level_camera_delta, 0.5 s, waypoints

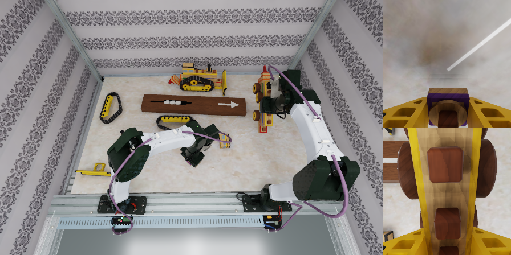R 321 645 464, 3 86 51, 100 -2 -2, 31. L -14 805 283, -9 99 -5, 72 3 -69, 30. Camera 848, -1 87 49, 100 1 0

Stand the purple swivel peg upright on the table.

R500500500500500500469 L488508512506479490470
